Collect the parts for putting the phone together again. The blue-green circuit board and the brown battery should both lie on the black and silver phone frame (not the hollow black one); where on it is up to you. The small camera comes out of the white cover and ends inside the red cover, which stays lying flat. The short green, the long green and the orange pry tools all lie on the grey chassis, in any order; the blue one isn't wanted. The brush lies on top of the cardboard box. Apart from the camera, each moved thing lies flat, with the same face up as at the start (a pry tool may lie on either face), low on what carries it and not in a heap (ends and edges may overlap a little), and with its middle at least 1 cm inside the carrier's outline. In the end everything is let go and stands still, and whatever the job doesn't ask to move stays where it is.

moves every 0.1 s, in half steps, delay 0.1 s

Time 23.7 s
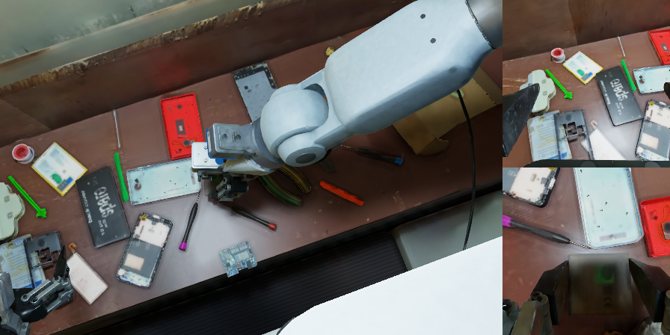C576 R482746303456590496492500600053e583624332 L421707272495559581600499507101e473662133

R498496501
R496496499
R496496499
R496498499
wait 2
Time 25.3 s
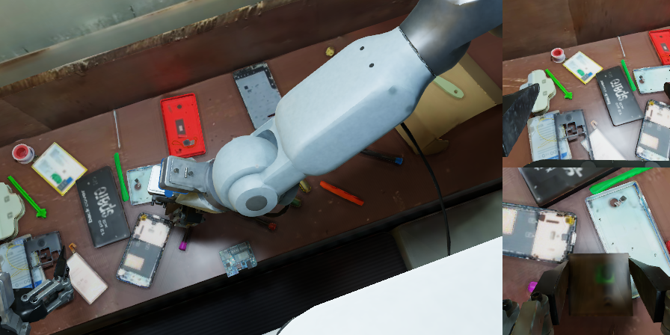C576 R465745292456590507514499599053e566635330 L421707272495559581600499507101e473662133

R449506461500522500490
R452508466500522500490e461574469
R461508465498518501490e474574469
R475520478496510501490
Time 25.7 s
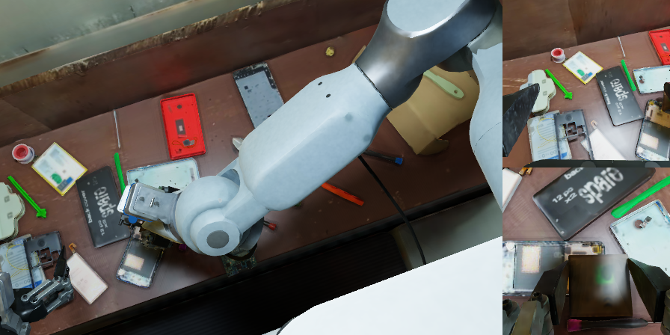C576 R455746286458590514528499596049e556645326 L421707272495559581600499507101e473662133

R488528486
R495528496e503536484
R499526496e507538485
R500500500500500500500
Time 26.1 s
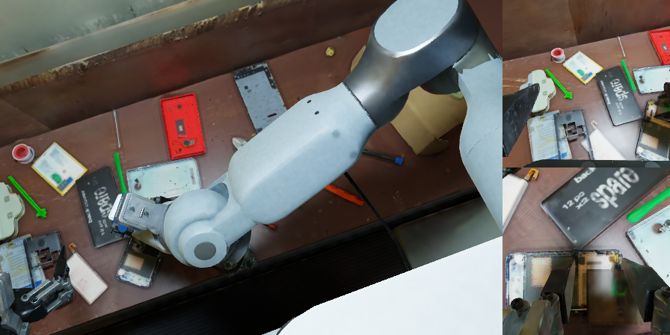C576 R452749283457589514530500595043e555652322 L421707272495559581600499507101e473662133

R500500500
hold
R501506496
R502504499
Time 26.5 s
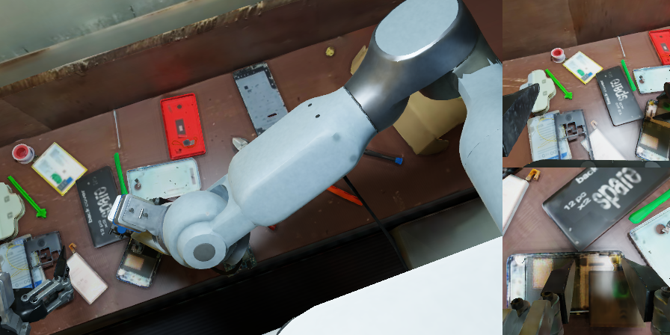C576 R451749283457589514530500595043e555654322 L421707272495559581600499507101e473662133

R502504499
R525506501499502498524
R544508505499506498524
R551512505499504498518
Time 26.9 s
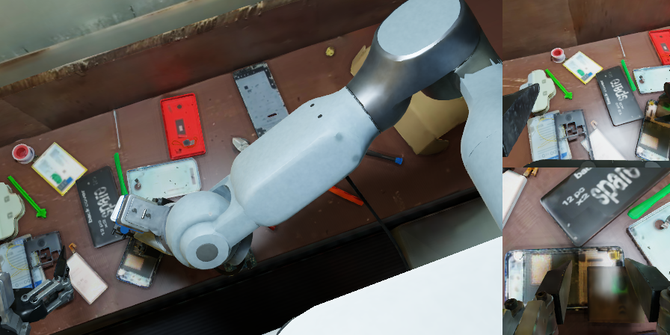C576 R454750283458590514532500595055e557655322 L421707272495559581600499507101e473662133

R542514500498500499506e544516499
R529510501e535516496
R516514496
R501516496
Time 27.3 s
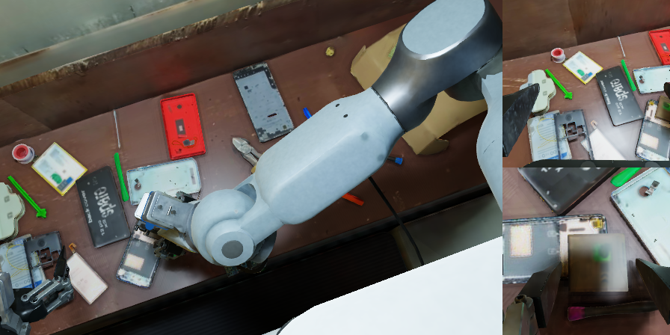C576 R461753284459590514533500595066e564657322 L421707272495559581600499507101e473662133

R500514500
R502510501
R500508500
R501506498
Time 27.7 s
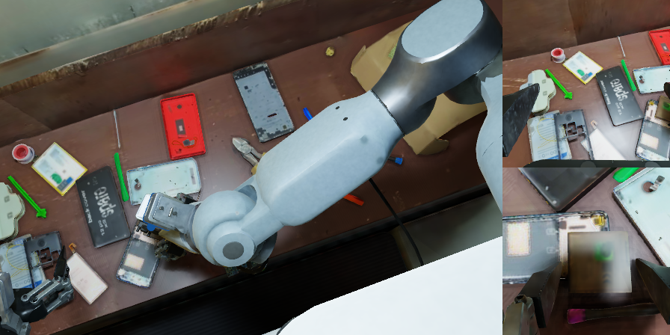C576 R461755284458590514533500595066e564658322 L421707272495559581600499507101e473662133

hold
R500500500500500500476
R500500500500500500476e504508495
R500500500500500500482e504508495
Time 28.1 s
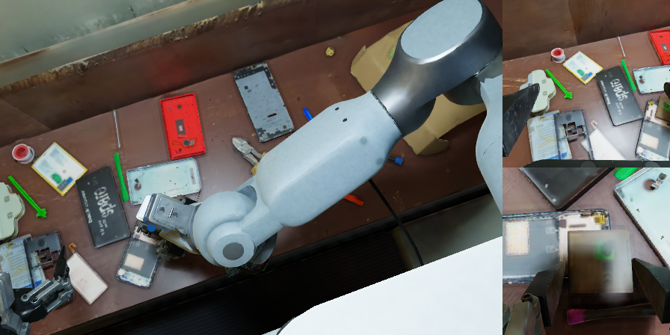C576 R461755284458590514532500595057e564658321 L421707272495559581600499507101e473662133

R502500501500502500490
R501500502500500500490
R500500500500500500491
R500488500
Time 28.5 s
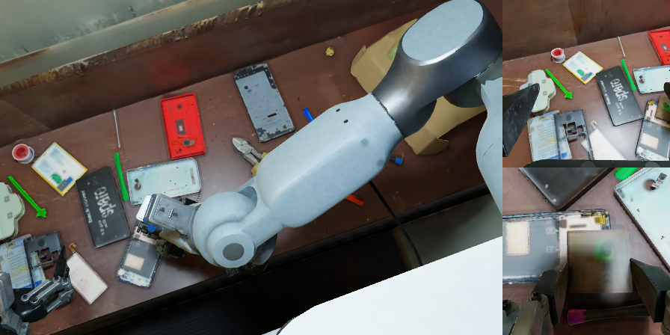C576 R461755284458590514533500595053e564659321 L421707272495559581600499507101e473662133

R500474500
R498478499
R497488503
hold
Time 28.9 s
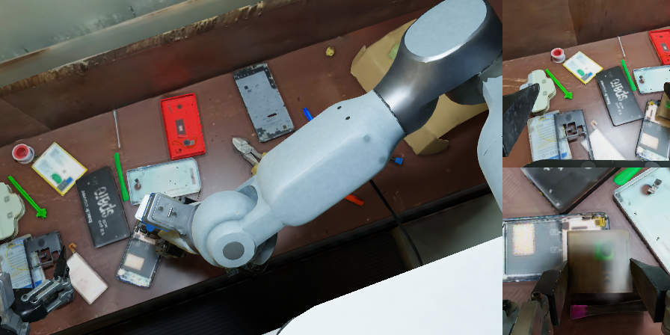C576 R461753284459590514533500594053e564658321 L421707272495559581600499507101e473662133

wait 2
R487498494
R476498489
R473500485500498500490
R480504490
